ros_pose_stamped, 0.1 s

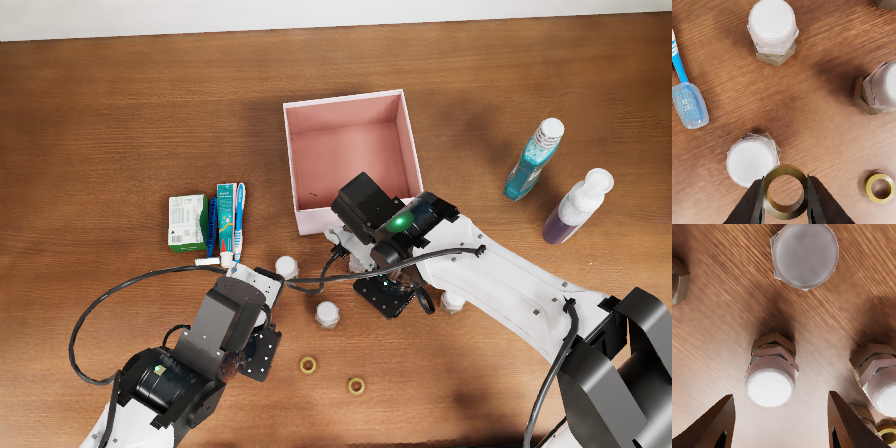R 246 -53 76, 2 0 -100, 72 -69 1, 44. L 201 134 86, 45 -20 -87, -41 -91 0, 20. Camera 18 17 894, 37 0 -93, -4 -100 -2
right_pose: {position: {x: 0.2460, y: -0.0529, z: 0.0763}, orientation: {x: 0.920, y: 0.393, z: 0.009, w: 0.002}}
right_gripper: {position: 0.0438}
left_pose: {position: {x: 0.2013, y: 0.1338, z: 0.0863}, orientation: {x: 0.944, y: -0.204, z: 0.252, w: 0.053}}
left_gripper: {position: 0.0198}

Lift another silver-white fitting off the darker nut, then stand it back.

right_pose: {position: {x: 0.2374, y: -0.0521, z: 0.0797}, orientation: {x: 0.945, y: 0.326, z: 0.025, w: -0.010}}
right_gripper: {position: 0.0444}
left_pose: {position: {x: 0.2013, y: 0.1338, z: 0.0864}, orientation: {x: 0.944, y: -0.204, z: 0.252, w: 0.053}}
left_gripper: {position: 0.0090}
